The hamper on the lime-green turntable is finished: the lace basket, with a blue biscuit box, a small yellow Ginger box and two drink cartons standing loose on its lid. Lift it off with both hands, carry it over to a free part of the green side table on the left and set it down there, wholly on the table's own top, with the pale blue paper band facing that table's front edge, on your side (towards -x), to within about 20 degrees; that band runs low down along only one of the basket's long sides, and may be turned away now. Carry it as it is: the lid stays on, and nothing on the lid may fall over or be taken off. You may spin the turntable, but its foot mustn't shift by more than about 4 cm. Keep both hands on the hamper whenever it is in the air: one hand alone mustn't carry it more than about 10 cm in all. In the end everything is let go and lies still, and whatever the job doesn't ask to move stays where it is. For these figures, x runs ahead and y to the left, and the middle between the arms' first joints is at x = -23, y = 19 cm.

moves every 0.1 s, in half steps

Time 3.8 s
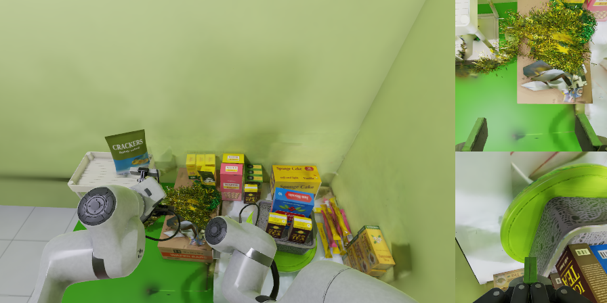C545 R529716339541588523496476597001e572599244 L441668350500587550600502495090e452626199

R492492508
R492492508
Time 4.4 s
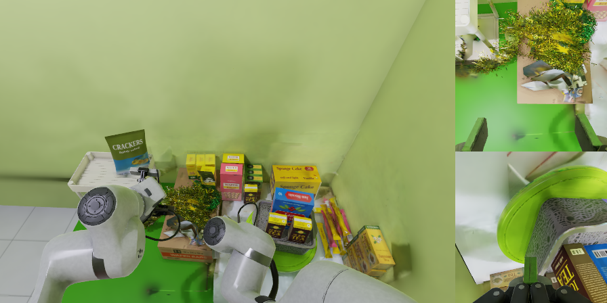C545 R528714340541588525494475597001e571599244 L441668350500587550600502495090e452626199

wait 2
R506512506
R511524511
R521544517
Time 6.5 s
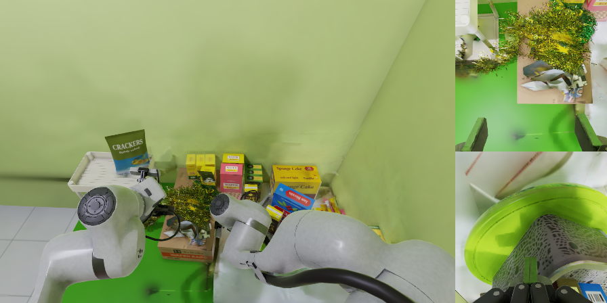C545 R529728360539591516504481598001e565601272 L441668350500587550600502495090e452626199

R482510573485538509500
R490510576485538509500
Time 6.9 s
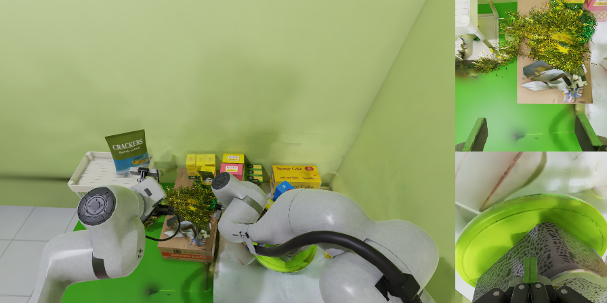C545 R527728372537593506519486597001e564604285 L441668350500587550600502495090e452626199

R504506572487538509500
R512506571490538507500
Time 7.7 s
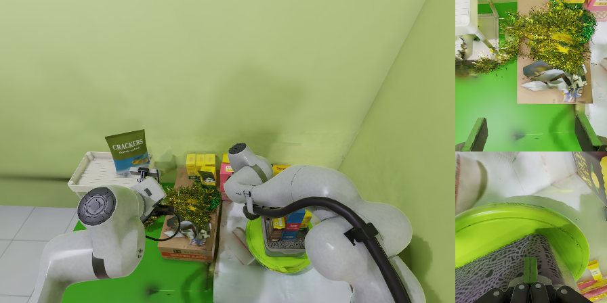C545 R536729393529595492547494588001e565613302 L441668350500587550600502495090e452626199

R550502547494540508500
R554502539494540508500
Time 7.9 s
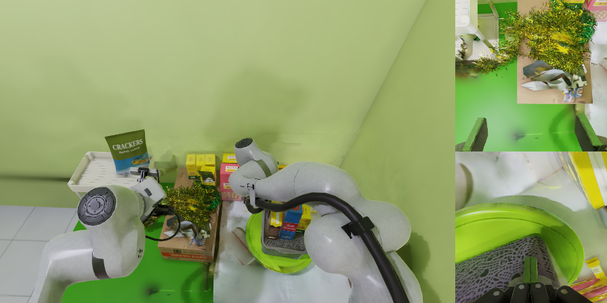C545 R540729397527596489554495584001e567614305 L441668350500587550600502495090e452626199

R556500535494540506500
R557500527494538506500
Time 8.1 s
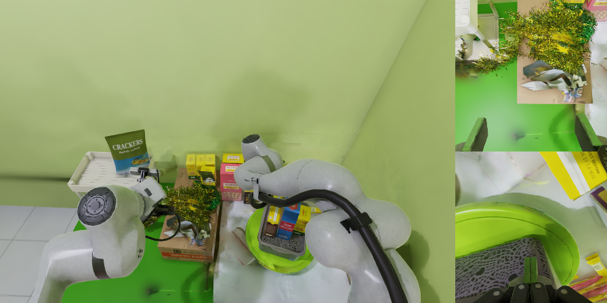C545 R545730401524596486560496580001e568616307 L441668350500587550600502495090e452626199

R557500521494538506500
R553500513494536506500
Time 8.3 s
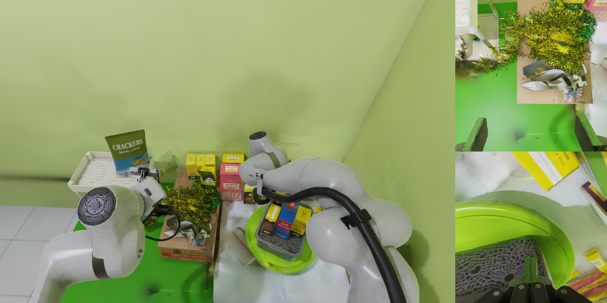C545 R550730403522596484566497575001e570617309 L441668350500587550600502495090e452626199

R552498509496534506500
R548498503496532504500
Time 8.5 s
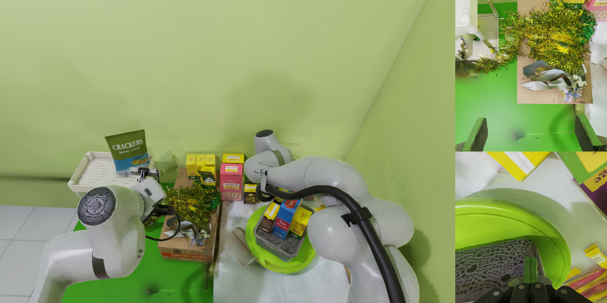C545 R553730404521596483570498572001e571617309 L441668350500587550600502495090e452626199

R544496498496532504500
R540496494494530504500
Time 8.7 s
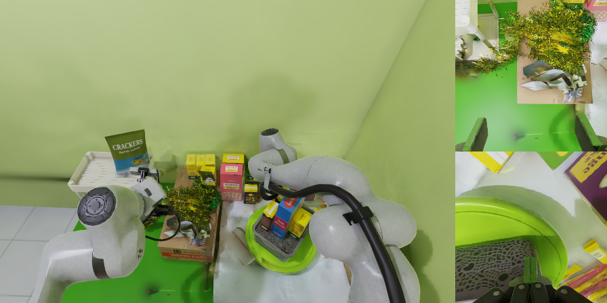C545 R558730405519596482575498566001e572618310 L441668350500587550600502495090e452626199

R537496490494528504500
R531498490494526504500
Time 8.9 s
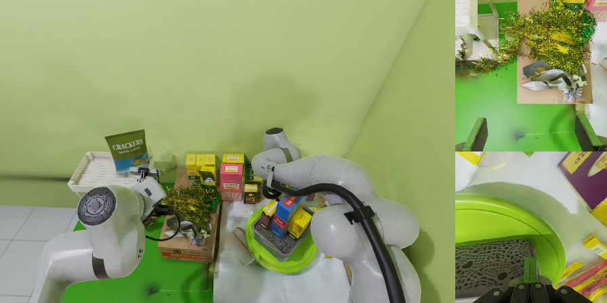C545 R561730405518596480578499563001e573618310 L441668350500587550600502495090e452626199

R527498487496524504500
R523498487496522504500
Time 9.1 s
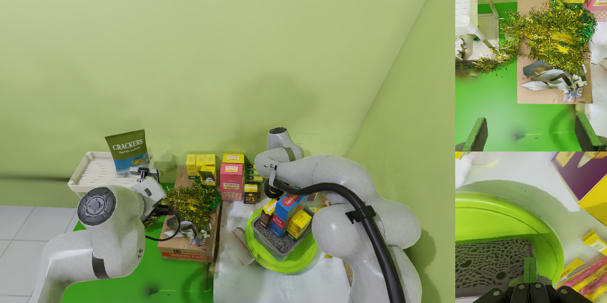C545 R564730405516597480580499560001e574618310 L441668350500587550600502495090e452626199

R521498487496520502500
R508486494496516502500
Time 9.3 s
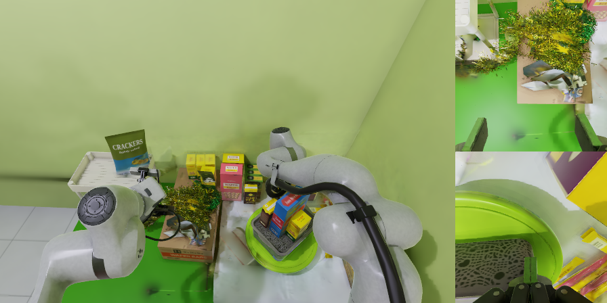C545 R565730405516597479582499558001e574618310 L441668350500587550600502495090e452626199

R496474502496514502500
R483452513496512502500
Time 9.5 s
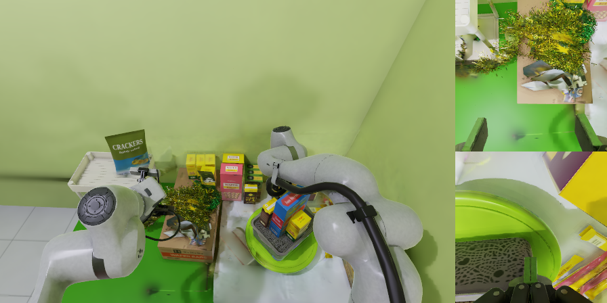C545 R566728406516596479582499557001e575618310 L441668350500587550600502495090e452626199

R477434523496510504500
R471422526496510504500
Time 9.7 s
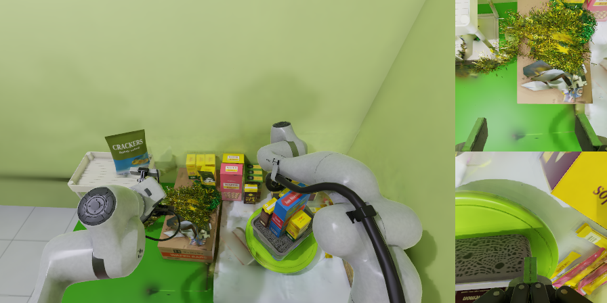C545 R565723408516597479583499556001e574618310 L441668350500587550600502495090e452626199

R468418528496508504500
R471430523496508504500
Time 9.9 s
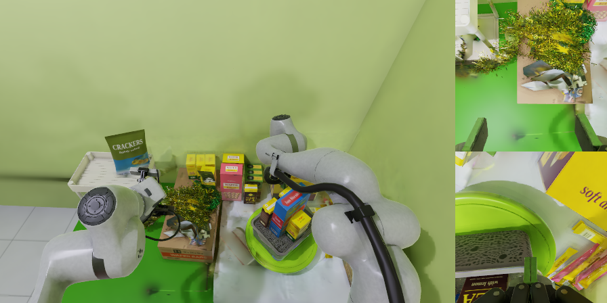C545 R564717410516597479583499556001e574618310 L441668350500587550600502495090e452626199

R473444517494508504500
R480468509494508504500
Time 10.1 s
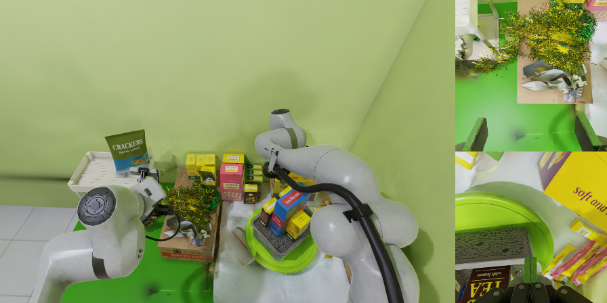C545 R563712412515597479583499555001e573619311 L441668350500587550600502495090e452626199

R484488503494506504500
R486498497494506504500
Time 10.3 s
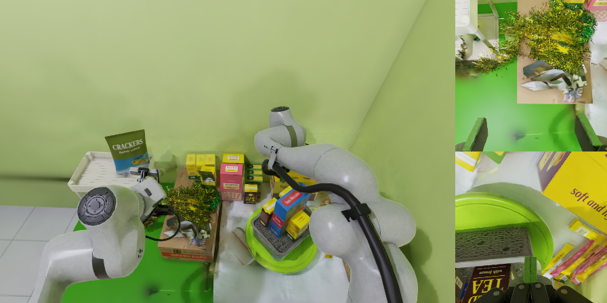C545 R562711413515597479583499555001e573619312 L441668350500587550600502495090e452626199

R488502493494506504500
R488500491496506504500
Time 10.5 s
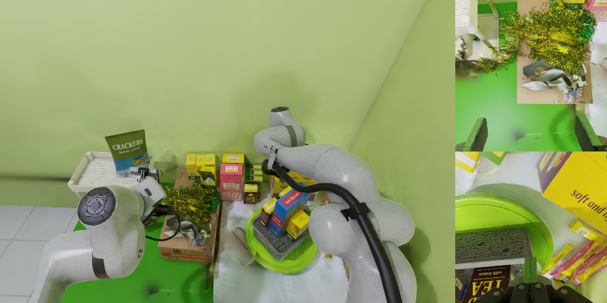C545 R562712413515596478583499555001e573620312 L441668350500587550600502495090e452626199

R488498491496506502500
R490496491496506502500
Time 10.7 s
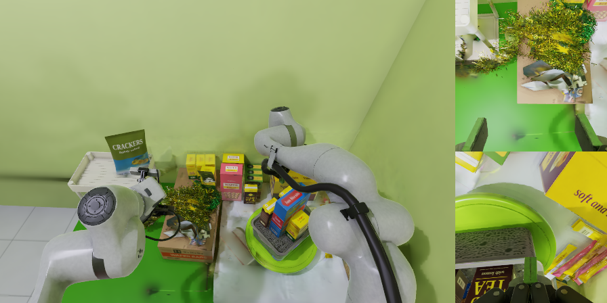C545 R561712412514596477584500555001e573620312 L441668350500587550600502495090e452626199

R494496496
hold
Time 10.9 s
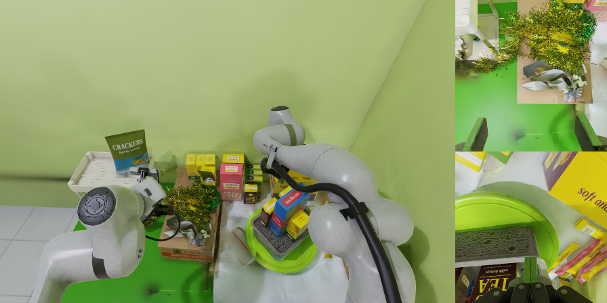C545 R561711412514596476584501554001e573620313 L441668350500587550600502495090e452626199

hold
hold
